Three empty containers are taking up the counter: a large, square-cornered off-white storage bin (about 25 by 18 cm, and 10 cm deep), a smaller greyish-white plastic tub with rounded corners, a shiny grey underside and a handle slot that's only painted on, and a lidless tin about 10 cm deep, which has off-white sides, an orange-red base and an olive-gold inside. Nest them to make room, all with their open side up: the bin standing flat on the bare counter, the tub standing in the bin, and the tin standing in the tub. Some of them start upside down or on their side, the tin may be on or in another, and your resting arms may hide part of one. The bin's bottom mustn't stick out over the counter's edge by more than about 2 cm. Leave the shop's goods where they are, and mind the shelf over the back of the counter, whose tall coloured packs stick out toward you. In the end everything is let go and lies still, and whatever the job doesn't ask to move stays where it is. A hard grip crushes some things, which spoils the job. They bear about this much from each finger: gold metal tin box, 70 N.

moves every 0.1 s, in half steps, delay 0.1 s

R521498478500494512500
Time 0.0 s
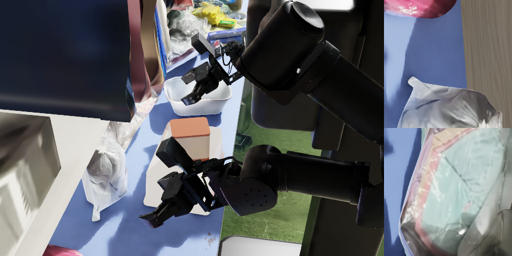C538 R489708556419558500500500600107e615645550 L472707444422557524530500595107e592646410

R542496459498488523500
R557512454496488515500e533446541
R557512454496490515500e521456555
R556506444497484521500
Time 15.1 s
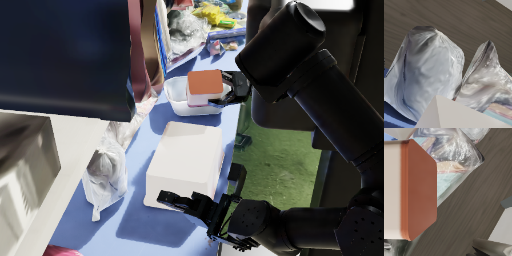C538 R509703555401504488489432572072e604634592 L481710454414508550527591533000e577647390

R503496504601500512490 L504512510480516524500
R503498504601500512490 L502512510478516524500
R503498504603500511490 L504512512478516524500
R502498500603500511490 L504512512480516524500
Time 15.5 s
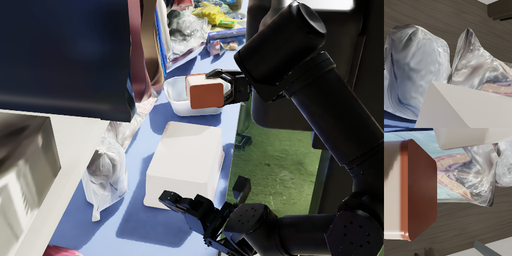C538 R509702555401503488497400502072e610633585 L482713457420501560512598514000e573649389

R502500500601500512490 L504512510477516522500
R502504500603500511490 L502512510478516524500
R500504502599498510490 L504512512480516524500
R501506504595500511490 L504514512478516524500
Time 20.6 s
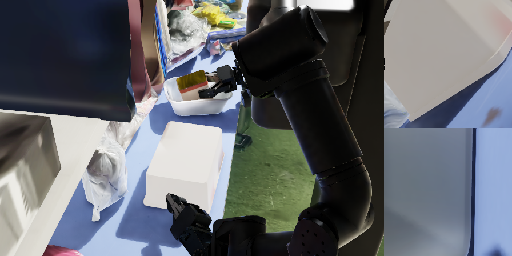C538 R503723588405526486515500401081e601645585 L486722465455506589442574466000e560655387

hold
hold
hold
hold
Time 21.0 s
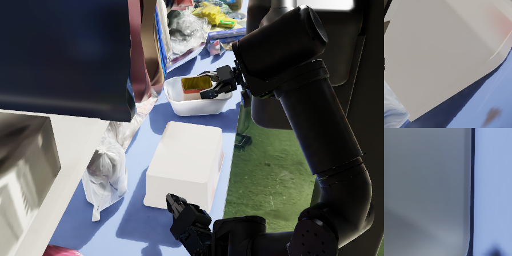C538 R503723588405526486515500401084e602644585 L486722465455506589442574466000e560655387

R506498501
R511496502
R521494503
R527492504
R541486505
R554480507
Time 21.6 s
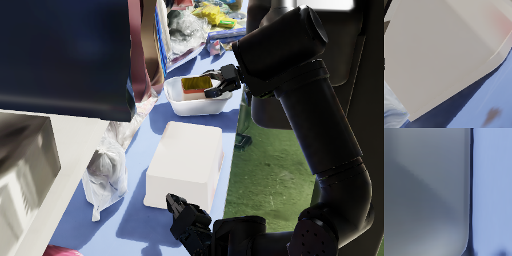C538 R508721589404526486515500401084e604642585 L486722465455506589442574466000e560655387

R566476507
R570474505
R559480502
R538482473495500497500
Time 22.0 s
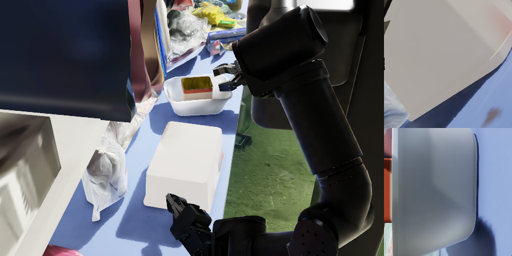C538 R520716590405526486515500401084e609635585 L486722465455506589442574466000e560655387

R521480446491498497500
R519478432488496498500
R513484429483494495500
R506488424479492493500
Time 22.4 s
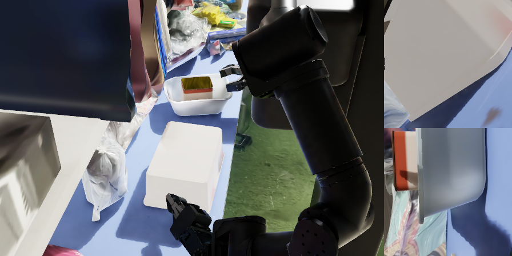C538 R523712579405527481517491402084e612631585 L486722465455506589442574466000e560655387

R501490445483494497500
R493498446477492496500
R485504436468488493500
R476502427466486493500
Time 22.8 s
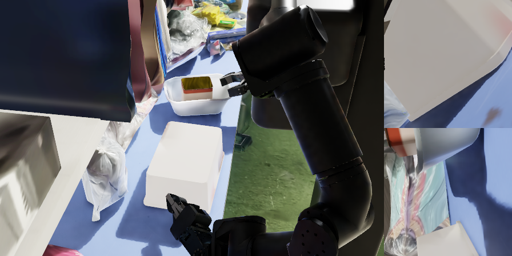C538 R522712567408526471522473406084e612630586 L486722465455506589442574466000e560655387

R472502432467488495500
R469506436467488495500
R468510440467486495500
R465514447467486495500
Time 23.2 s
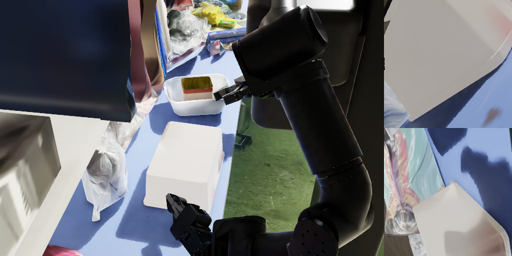C538 R517714554412522457528450418084e608634588 L486722465455506589442574466000e560655387

R462518454467488495500
R461520462469490495500
R463518472475492496500
R470516479479492497500
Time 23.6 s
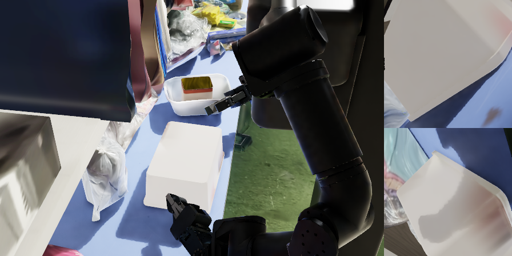C538 R511718546417515447531432433084e602641588 L486722465455506589442574466000e560655387

R482508489490496500500
R484508490492498499500
R486510488489496498500
R484510490489496498500
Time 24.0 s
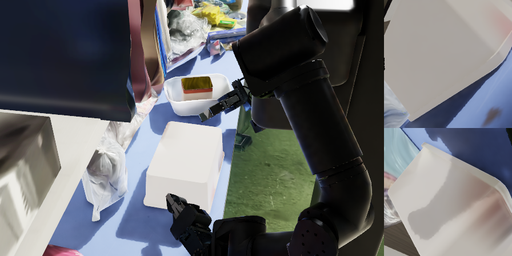C538 R508720544419511443532426440084e599645587 L486722465455506589442574466000e560655387

R487508492492498499500
R489506492492498499500
R490506491492496499500
R489506494494496499500
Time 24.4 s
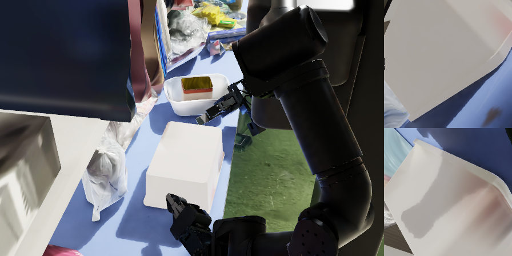C538 R505721542420509440532422446084e597648587 L486722465455506589442574466000e560655387

R491508493494498499500
R495504495
R497502496
hold
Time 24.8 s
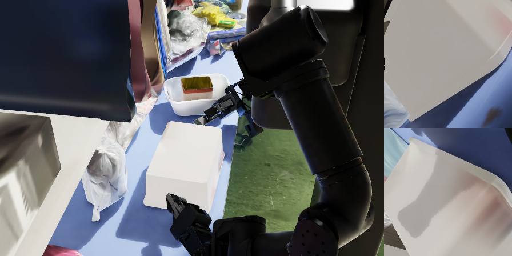C538 R504722542421507439532421448084e595649586 L486722465455506589442574466000e560655387

hold
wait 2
R499500496500500500460 L501502504501500496500
R499500492500500500460 L503502508501500494500
R498500488500500500460 L504502512503500491500
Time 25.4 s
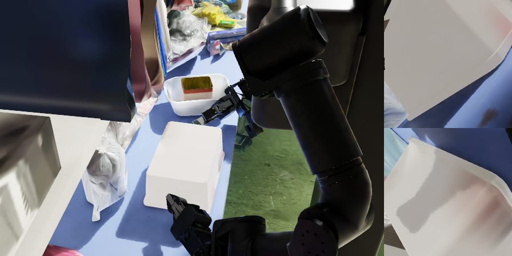C538 R504723541421507440532421448056e595649586 L486723466455507589443575466000e560655387

R495500485500500500460 L504500513503500491500
R495500481500500500460 L503502516503500493500
R494500479500500500470 L503500516503500493500
R495500485500500502487 L502500510
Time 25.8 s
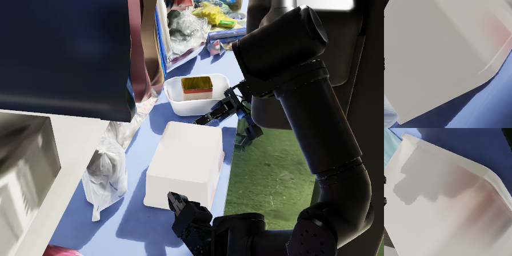C538 R503723538421508440532421448000e595650585 L487723468455508589448578467000e560655388

R496500487 L502498512
R496500487 L502500514
R496500487 L503500516
R496498488 L502498514
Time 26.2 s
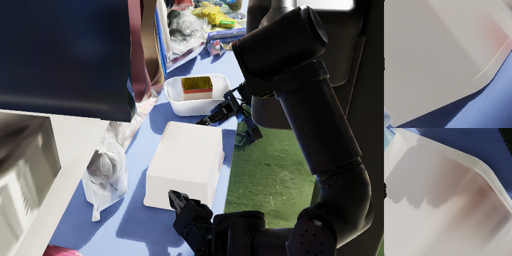C538 R503723535421507440532421448000e595652583 L488723471455508589448579467000e560656388

R496498488 L502498514
R496498488 L502498514
R498498490 L504498512
R502498489 L506498511
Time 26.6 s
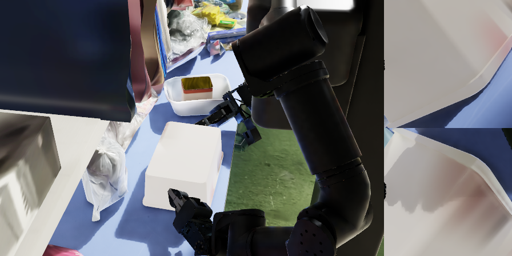C538 R502723535420508441532421447000e595652583 L487724471454508589448579466000e560656388

R502498489 L508498511
R502498489 L508498511
R502498489 L508498511
R504498489 L508498511
R504498489 L508498511
R504498489 L508498511
R504498489 L508498511
R504498489 L508498511
R504498489 L508498511
R504498489 L508498511
R504498489 L508498511
R502490489493498495500 L508488511503502493500
R502480489490498489500 L508480511504500487500
R504472489483498481500 L510470509508500476500
R504466489478500475500 L510468511511500466500
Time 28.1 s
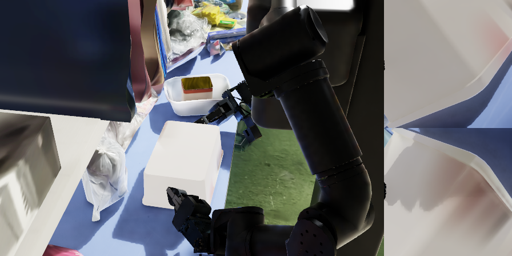C538 R501721535420511441524415452000e595649586 L487721471453511588457584467000e559654386

R506468489475500474500 L510468511512502464500
R506470489473500472500 L510468511512500464500
R506474489473500472500 L510472509510500464500
R504474489475500472500 L510474511512500464500
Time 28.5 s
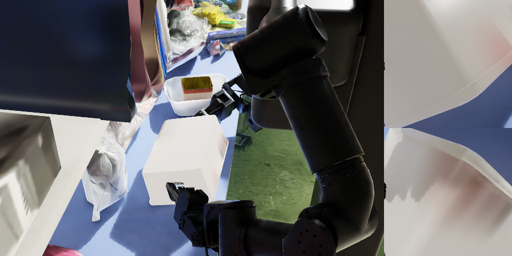C538 R501717535421517441503405469000e595643593 L486717472455518588483594472000e557649380

R506478489475500472500 L510478511512498464500
R506478489475500472500 L510478511512498464500
R506482489475502472500 L512480510512498462500
R506482489475502472500 L511482508510496464500
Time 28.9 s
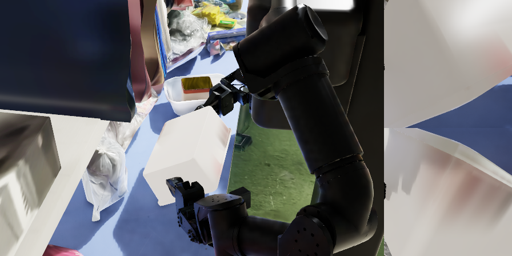C538 R501714535423523441481403486000e594638598 L486714472457524587511597479000e556646377

R506486489475504472500 L511486508510496464500
R505486491475504472500 L512488510510496462500
R506490489475504472500 L510490509510496464500
R505492491475504472500 L510490509512494464500
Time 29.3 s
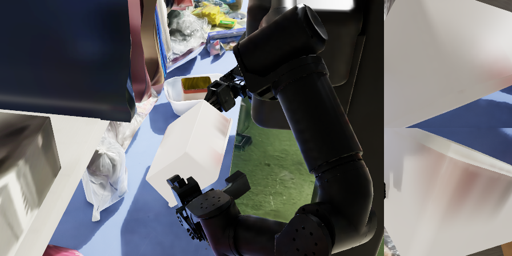C538 R502713535426530440460409504000e593636601 L487713472460530587538591486000e555645376

R506494489475506472500 L510494509510494464500
R506496489475506472500 L511498508510494464500
R506494489485502484500 L510494509507498481500
R504492489495498497500 L510492511505502495500
